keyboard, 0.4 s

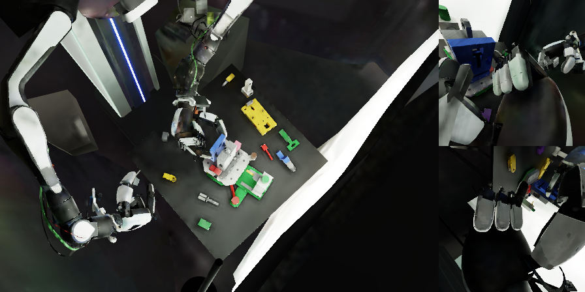R -226 1117 203, 51 0 86, -56 -76 33, 55, tips 35 114 71, 39 35 78, 22 74 5, 36 74 -9, 47 74 -25. L -10 1096 314, 72 49 -49, -57 1 -82, 58, tips 43 -114 77, 41 -29 81, 28 -73 16, 41 -70 3, 56 -67 -11. Camera 1244, 0 96 27, 100 0 0

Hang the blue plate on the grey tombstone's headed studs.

R> z6 thumb 0 1 0 L> d4 f1 s3 x44
